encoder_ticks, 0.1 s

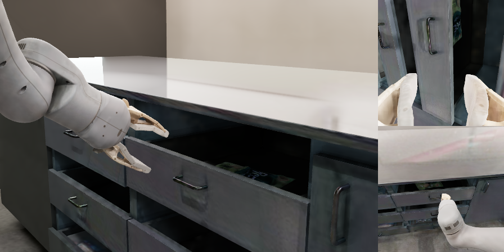R joints -12 2 62 129 -87 40 29, 503 -40 -75, 84 5 -55, 55 -2 84, 59. Camera 113 -742 138, 55 81 -21, 83 -56 0
1907,2066,2756,3513,1056,2498,2381,59

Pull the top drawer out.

1926,2110,2782,3534,976,2564,2448,45
